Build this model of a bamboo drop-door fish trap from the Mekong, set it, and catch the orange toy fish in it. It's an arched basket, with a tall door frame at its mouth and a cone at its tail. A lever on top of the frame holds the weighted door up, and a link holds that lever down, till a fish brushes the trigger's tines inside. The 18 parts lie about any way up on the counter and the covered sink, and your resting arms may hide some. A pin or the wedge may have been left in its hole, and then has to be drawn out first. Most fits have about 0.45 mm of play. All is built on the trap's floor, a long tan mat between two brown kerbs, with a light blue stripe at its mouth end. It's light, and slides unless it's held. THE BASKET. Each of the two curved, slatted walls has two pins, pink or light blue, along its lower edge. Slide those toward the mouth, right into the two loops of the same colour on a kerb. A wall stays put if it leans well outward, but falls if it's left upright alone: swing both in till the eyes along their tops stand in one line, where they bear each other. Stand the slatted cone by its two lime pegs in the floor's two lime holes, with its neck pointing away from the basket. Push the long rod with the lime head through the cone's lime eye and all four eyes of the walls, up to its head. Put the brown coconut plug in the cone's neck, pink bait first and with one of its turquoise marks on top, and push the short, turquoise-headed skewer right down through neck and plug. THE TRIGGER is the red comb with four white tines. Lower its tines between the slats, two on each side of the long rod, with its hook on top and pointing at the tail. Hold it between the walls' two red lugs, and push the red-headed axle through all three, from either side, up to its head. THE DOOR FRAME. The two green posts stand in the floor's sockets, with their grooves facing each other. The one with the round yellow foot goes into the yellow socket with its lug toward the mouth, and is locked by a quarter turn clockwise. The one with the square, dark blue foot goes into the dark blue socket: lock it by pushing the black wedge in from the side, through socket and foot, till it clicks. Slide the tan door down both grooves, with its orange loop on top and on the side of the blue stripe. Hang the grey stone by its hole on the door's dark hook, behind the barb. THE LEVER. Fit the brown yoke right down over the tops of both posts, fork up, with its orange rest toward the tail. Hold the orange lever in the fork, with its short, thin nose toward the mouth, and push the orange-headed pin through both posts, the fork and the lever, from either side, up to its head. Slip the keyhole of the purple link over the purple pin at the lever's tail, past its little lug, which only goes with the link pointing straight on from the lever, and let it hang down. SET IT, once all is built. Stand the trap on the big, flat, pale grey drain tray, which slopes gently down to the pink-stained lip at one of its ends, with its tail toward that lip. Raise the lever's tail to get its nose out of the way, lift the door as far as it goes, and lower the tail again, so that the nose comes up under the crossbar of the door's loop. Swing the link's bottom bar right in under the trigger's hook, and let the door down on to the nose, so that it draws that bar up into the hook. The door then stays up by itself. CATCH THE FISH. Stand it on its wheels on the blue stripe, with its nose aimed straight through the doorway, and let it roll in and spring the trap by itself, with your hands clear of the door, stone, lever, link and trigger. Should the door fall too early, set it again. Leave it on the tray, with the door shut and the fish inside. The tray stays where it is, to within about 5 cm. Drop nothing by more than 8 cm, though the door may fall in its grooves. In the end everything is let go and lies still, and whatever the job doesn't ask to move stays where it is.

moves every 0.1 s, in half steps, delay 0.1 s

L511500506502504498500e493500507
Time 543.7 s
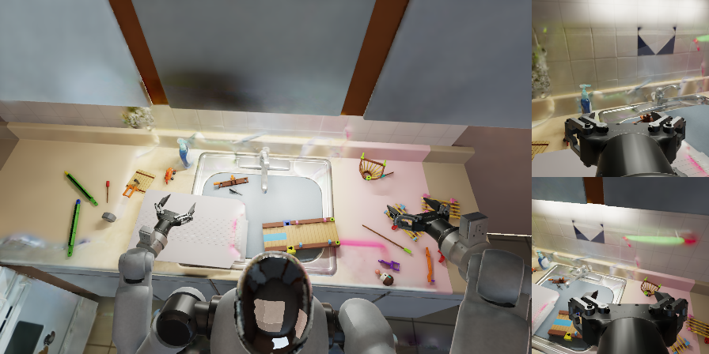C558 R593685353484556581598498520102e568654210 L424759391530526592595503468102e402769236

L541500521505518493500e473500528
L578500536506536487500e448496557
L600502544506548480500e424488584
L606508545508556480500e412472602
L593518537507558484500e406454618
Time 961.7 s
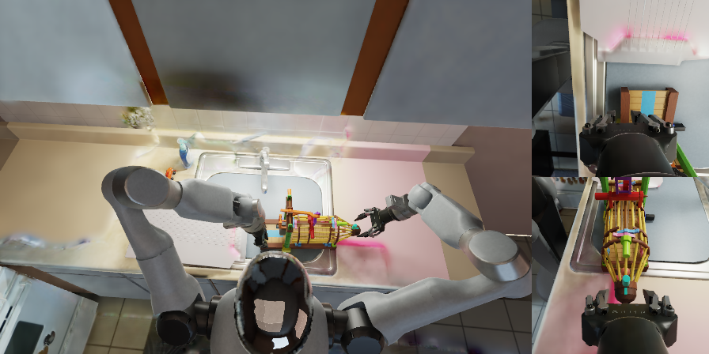C558 R588786371447585501501500600064e630668300 L502791356526596501497500600030e424649338

L499514506
L501514504
L501508504
hold
hold
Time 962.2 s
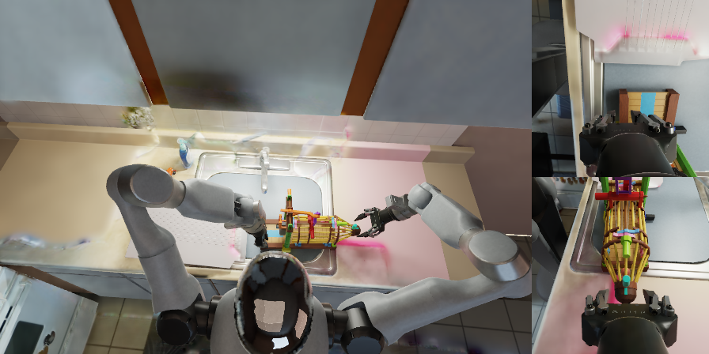C558 R587786371447585501501500600064e630668301 L502793357525597501498499600030e425650340

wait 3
R496508499 L502510502
R490514500 L502518502
R489516498 L502520500
R493510497 L502510500
R496510499 L502508502
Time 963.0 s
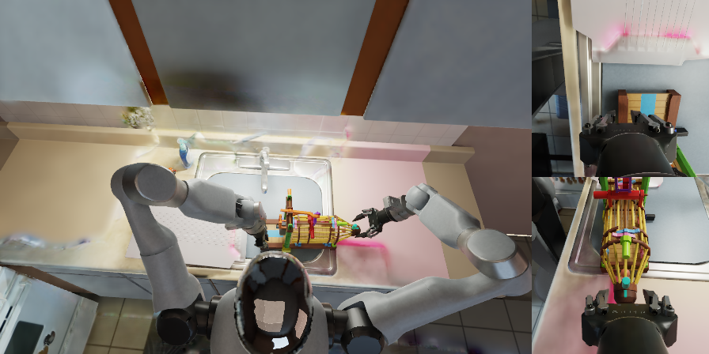C558 R586788371447585501501499600064e630668302 L503796357526597502498499600030e426652342

R494510499500500498500 L502510502e494516511
R494512499 L504514501e493518516
R491512498 L504512499
R493512497 L504510501
R496506499 L502504500
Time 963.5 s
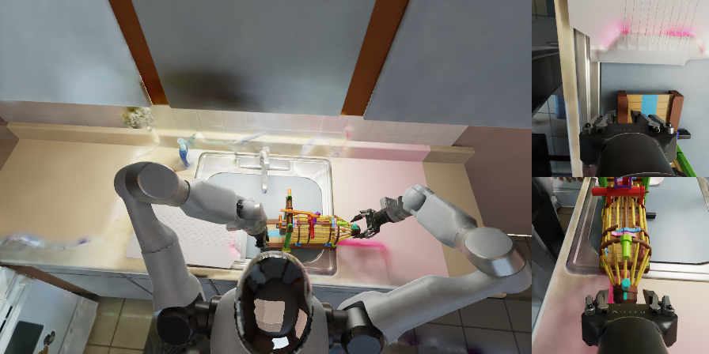C558 R584790371447585501501499600064e630668303 L503799358525597502498499600030e426655345

hold
R500502500500500498460 L502500500502500500470
R502502500500500498460 L502500500502500500470
R500500498500498500460 L502498498500502500480
R500500500500500500460 L502498498500502500481
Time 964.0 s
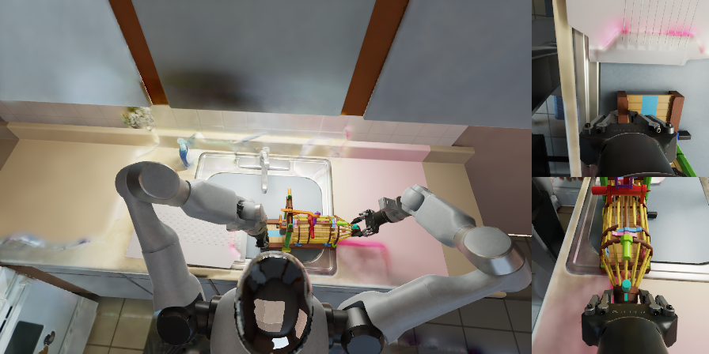C558 R584791371448585501501500600047e629668304 L503800358525597503498498600020e427655345

R500500500500500500460 L502500498500500500481
R500500500500500500460 L500500498500500500481
L500500498
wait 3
R500492500 L500490500
R500482500 L500480500
R490470502 L491470504
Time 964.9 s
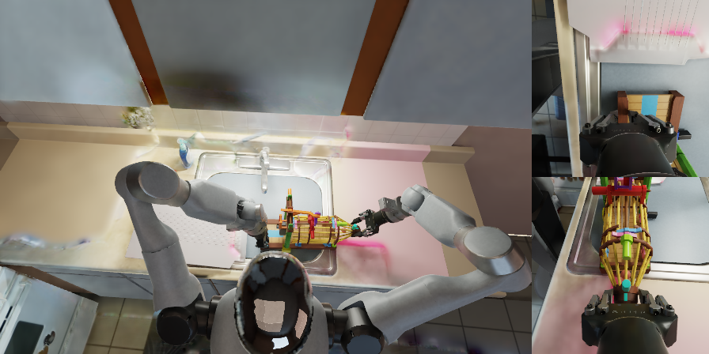C558 R584790370448585500501500600047e629668303 L503798357525597502498499600020e425654343

R481464506 L481466508
R463462507 L461464509
R451464507 L449464510502500502490
R438464508502500502490 L439466512e463468446
R434468506 L433468513500500502490e465470444
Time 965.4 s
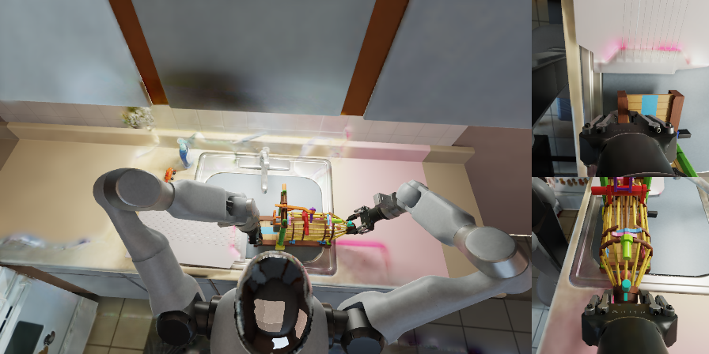C558 R576783370448585500501501600047e627664302 L495790358525597502499498600020e418649336

R454478507 L453480511
R452482507502500502490 L453484511
R440482505 L439482512500500502490
R448484506 L447484510
R448490506502500502490 L447490510502500502490
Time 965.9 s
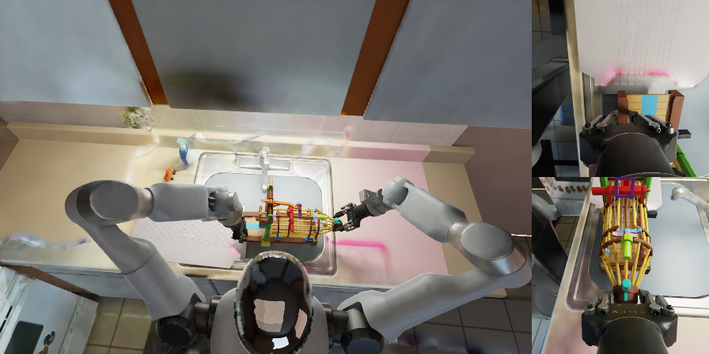C558 R562778371447585501502500600046e624660304 L482785360524597501500498600020e410645325

R436494506 L435492510
R440496505e472482524 L439494510e483490465
R440498503500502502490e471482528 L439496510498500502490e492488467
R434500504 L429496511
R436500506 L433496513
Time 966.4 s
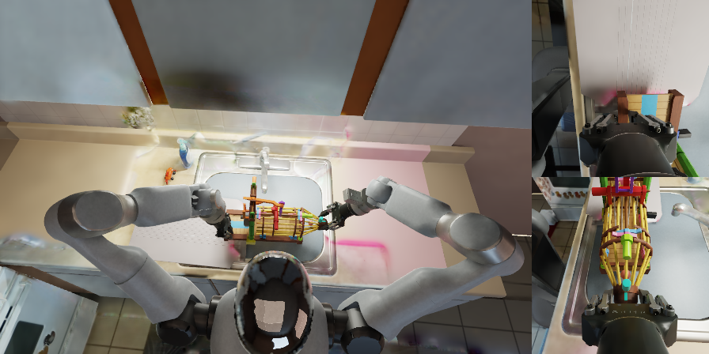C558 R548778372445584502504500600046e618657309 L467783361523597501502498600020e404644316

R436500506 L433496513502498502490
R430500507502500502490 L429496513e490492469
R436500506 L433496513500500502490e495492474
R436502504500502502490 L432496515
R430500505 L428496516500500502490
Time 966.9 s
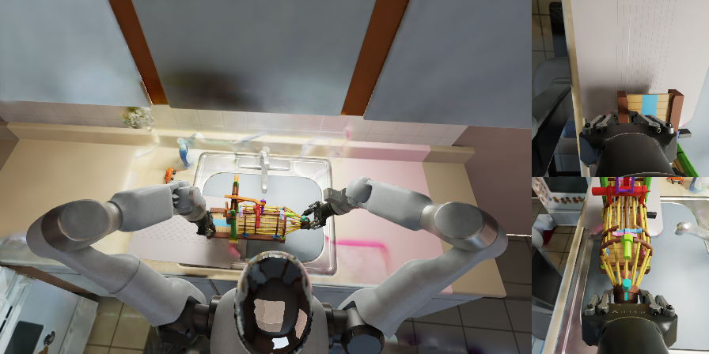C558 R531778373444583503505500600046e612656317 L450783362521598501503498600020e400643308

R434500506 L433496513
R434500506502500502490 L432496515502498502490
R430500507 L428496516e501494484
R436500506500500502490 L432494515500498502490e504492489
R434500506501502504490 L430494515501500504490
